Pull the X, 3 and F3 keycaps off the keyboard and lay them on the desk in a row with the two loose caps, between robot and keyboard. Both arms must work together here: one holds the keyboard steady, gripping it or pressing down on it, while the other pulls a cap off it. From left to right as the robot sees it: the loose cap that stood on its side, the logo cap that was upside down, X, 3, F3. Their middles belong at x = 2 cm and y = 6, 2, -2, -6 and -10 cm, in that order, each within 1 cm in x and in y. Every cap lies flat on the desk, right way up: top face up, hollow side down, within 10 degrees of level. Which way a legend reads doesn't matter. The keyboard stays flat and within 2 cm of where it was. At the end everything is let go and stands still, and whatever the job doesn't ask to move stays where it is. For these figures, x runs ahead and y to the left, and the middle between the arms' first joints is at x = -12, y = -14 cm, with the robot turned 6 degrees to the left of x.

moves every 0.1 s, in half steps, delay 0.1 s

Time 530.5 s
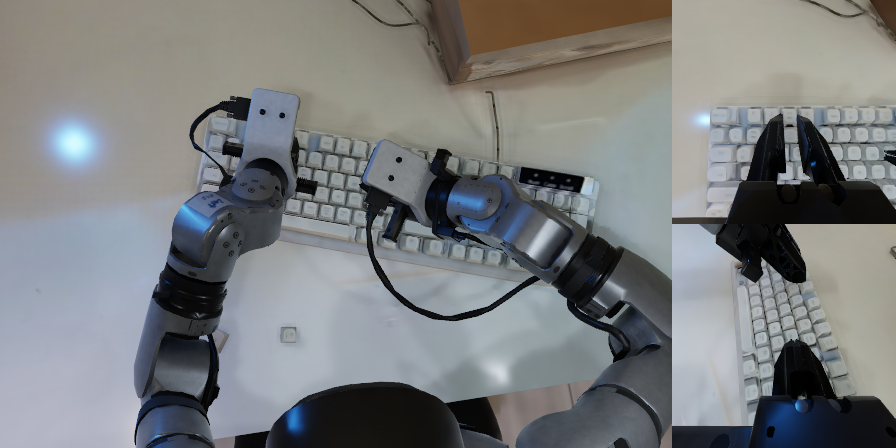C581 R507730299432567528537498593000e572687258 L487731313512577563598498483013e462700249

R512520490494502495500 L500498503
R511520488494502495500 L500492508
R512520490494502495500 L502486513
R512520490493500493500 L505480518
R512522490493500493500 L505472518
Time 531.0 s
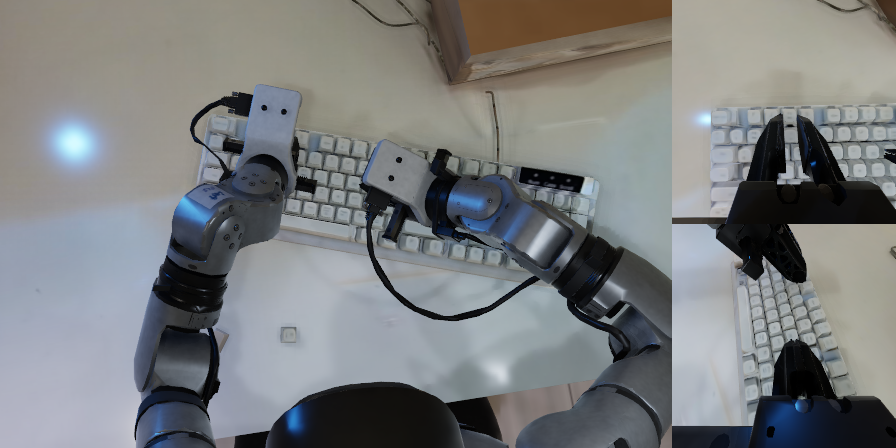C581 R507730299432567528537498593000e572687258 L487731313512579560598499481013e462698250

R512520490494502492500 L505466521505496494490
R512520490494502492500 L504460520507496495490e492482515
R512520490493502493500 L502454521508496497490e489482515
R512520490493500493500 L504458520511498497490
R512520490493500493500 L510476509507502495490
